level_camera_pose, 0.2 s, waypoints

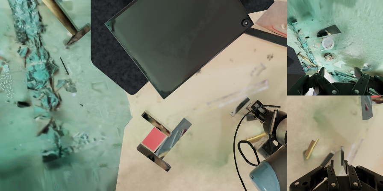R 507 917 -293, 0 100 0, -70 0 71, 33. L -456 560 -276, 3 88 47, -100 0 6, 88. Camera 974, 19 95 -24, 98 -19 0
R627729177500600500430500571033 L386640181503588547400500506088

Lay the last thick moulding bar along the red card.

R627729177499600499430500571033
